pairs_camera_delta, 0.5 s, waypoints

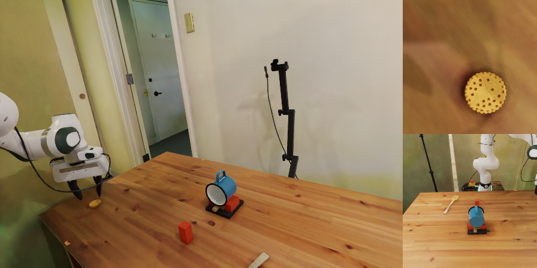R -453 250 888, 13 95 30, 98 -16 9, 68. Camera 506, -13 -95 -29

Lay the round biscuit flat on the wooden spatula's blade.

position x=-9 y=+8 z=+9 rotation rx=-0.5 ry=-0.9 rz=-0.6 grip=+1
